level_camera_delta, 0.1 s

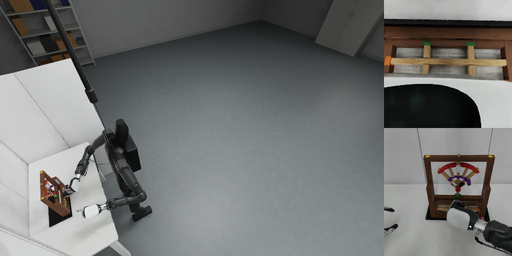R -1116 1585 733, -73 52 -44, 52 1 -86, 21, tips -58 132 172, -53 176 166, -41 122 106, -58 127 97, -85 124 93. L -879 1522 580, -88 44 17, -45 -67 -59, 47, tips -5 118 188, -5 186 181, 5 124 115, 24 130 113, 45 130 116. Camera 1692, 0 72 70, 100 0 0

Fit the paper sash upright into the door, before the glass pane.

R500475500496499500479t500500500i500500500 L500500500500500500503t500500500i500500500
